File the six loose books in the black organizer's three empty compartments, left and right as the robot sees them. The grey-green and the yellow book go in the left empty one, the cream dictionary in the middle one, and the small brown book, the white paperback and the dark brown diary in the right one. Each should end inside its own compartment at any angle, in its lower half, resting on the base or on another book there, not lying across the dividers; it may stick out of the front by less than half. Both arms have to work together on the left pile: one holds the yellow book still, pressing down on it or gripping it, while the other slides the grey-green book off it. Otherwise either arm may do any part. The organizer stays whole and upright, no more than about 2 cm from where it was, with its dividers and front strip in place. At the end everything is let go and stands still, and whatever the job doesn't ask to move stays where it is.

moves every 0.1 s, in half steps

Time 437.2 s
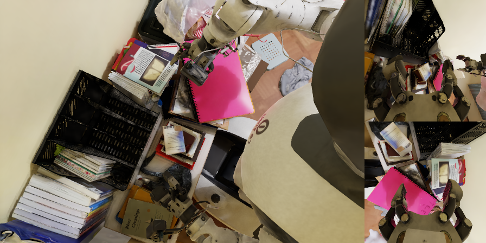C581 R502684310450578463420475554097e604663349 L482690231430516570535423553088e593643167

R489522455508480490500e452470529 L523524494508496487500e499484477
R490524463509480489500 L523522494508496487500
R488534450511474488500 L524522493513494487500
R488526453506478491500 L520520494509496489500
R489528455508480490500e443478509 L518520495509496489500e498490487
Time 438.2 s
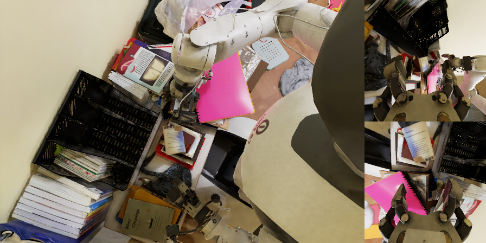C581 R497700287483591463402488515097e574657348 L492700227428519567514410540088e594638163

R489528459509480492500e438462498 L517516496506498491500
R488530465511480491500 L515512497506498491500
R489530459508480490500 L515512497506498491500
R493518476506488494500e458472492 L509508499504498495500
R495514482504490495500e463464498 L507506500
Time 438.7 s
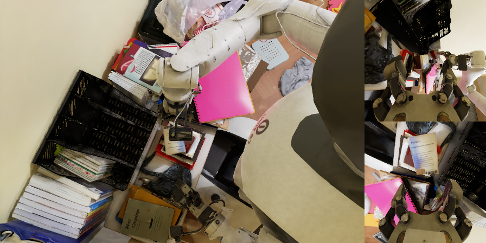C581 R495706279495594466400494500097e561651345 L495702226428520566508407537088e595637162

R491514487507490496500 L506504501503500498500
R494514480507490496500 L504504499
R497512481504490495500 L504504499503500498500
R498510487502492496500e472464497 L504502499
R496508491503494498500e471454503 L504502502
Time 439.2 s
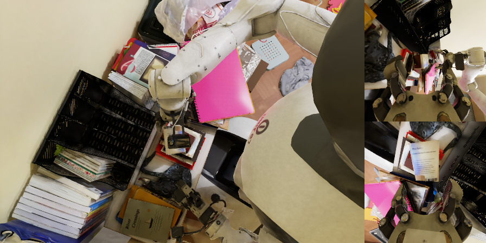C581 R494709275501595469400498492097e554646343 L495703226428520566507407535088e594637162

R493508497506494498500 L504502502501500497500
R494508492503494498500 L504504499
R498508489503494498500 L504502499
R500504493e483474497
Re487474502
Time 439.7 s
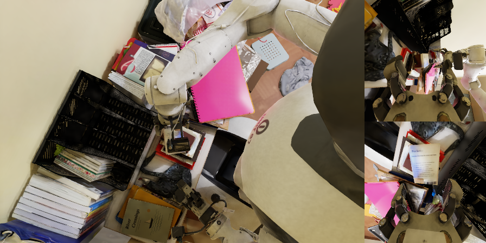C581 R493711273503596471401500489097e550641342 L496704226428520566506406535088e595636162

R498500504
hold
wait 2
R500520493
R501536487
R507542486
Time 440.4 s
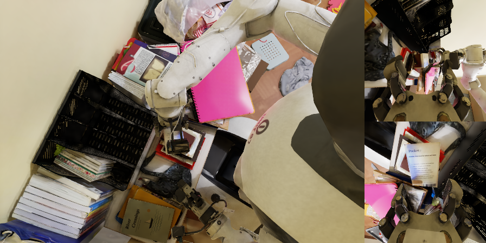C581 R493715272503596472401499488097e549642340 L496704226428520566506406535088e595636162

R506526491e492496496
R504520492e491486497
R501520497
R502520496
R504518492499498498500
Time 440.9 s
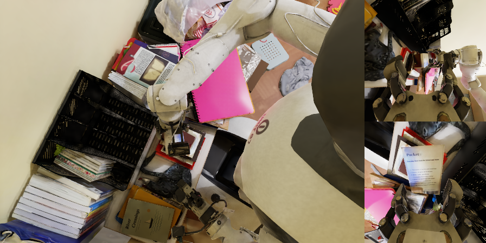C581 R493720271503596472401500488097e548642339 L496704226428520566506406535088e595636162

R503516493e489486495
R504516495e488480496
R500514500
R501514497
R501508497
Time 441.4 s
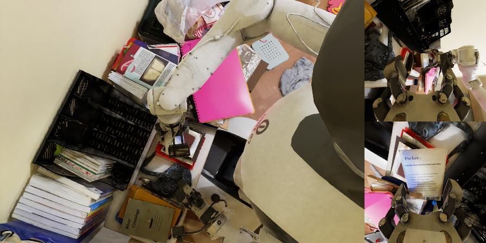C581 R494723269503596472401500488097e546640338 L496704226428520566506406535088e595636162

R503506498e494492499
R502502499e496490501
hold
R500500500500500500460
R500500500500500500460
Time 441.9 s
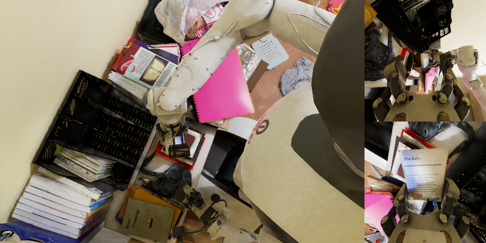C581 R494723269503596471401500488082e546639338 L496704226428520566506406535088e595636162

R502500499500500500465
R503500501500500500470
R503500501500500500470
R501502502500500500470
R494472487493504500490
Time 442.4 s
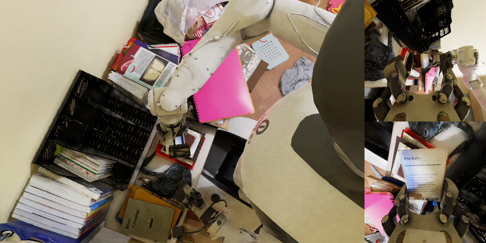C581 R494723269504596471401500488080e546639338 L496704226428520566506406535088e595636162

R489444473487510499490
R476446453479516502490
R471468445476520504490
R476482439472522502490
R478484438471520500490
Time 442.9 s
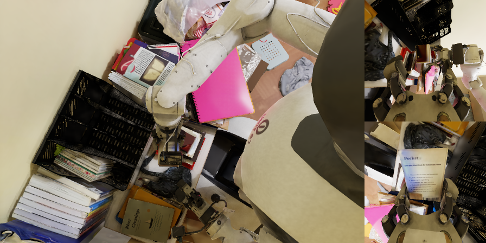C581 R489715257497588453400499504080e546641338 L496704226428520566506406535088e595636162

R484480433471520500490
R492480433476518499490
R500482450481510501490
R512486463491504501490
R520488472
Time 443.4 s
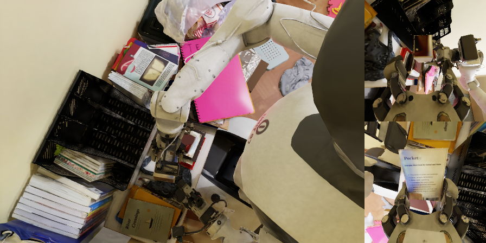C581 R489712245491581442401500515080e548646337 L496704226428520566506406535088e595636162

R521488474
R518490481
R513492484
R513494487
R511494488
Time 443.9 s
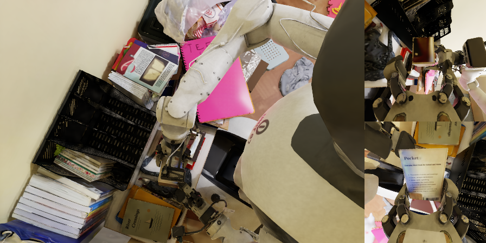C581 R492711241491581442401500515080e548646337 L496704226428520566506406535088e595636162

R513494487
R511494488
R509496489
R504496492
R502496496
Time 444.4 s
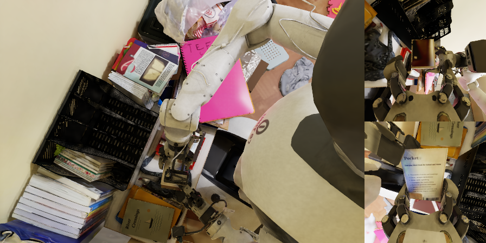C581 R495710239491581442401500515080e548646336 L496704226428520566506406535088e595636162

R501496497
R501496497
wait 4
L500500500502498499460
L500500500502498499460
L500500500500500500460
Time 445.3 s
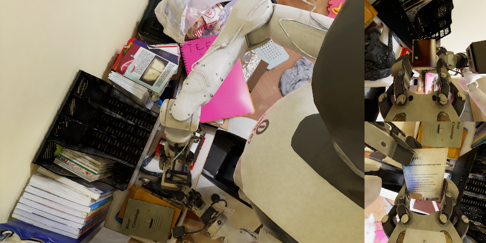C581 R495710239491580441401500515080e548646336 L496704226428520566505406534060e595636162

L498498501500500500475
L498498501500500500475
L498498501500500500475
hold
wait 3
R500502500500500500520
